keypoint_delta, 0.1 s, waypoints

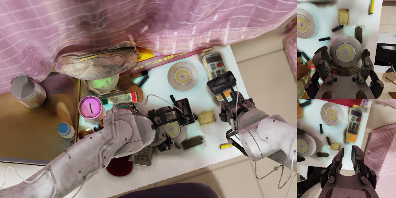R 221 1178 241, -17 84 51, 88 -10 46, 22. L 64 1236 173, 52 84 16, 31 -1 -95, 95. Camera 1288, 0 98 21, 100 0 0

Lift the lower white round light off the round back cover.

R500500500504499502496500498 L481466503505488546526488469
